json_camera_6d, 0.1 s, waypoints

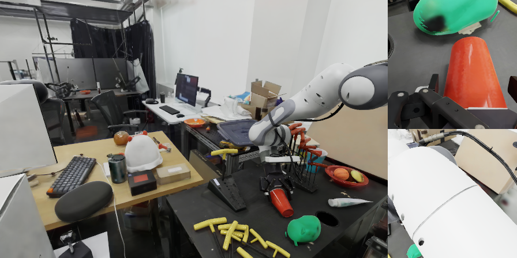R 368 308 797, 5 90 -43, -100 2 -8, 87. Camera 611, 1 -93 -36
{"arm": {"position": [0.368, 0.308, 0.797], "rotation": [0.064, -0.435, -0.898, -0.996, 0.021, -0.081], "gripper": 0.087}}

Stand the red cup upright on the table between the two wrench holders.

{"arm": {"position": [0.371, 0.312, 0.792], "rotation": [0.068, -0.443, -0.894, -0.996, 0.027, -0.089], "gripper": 0.034}}
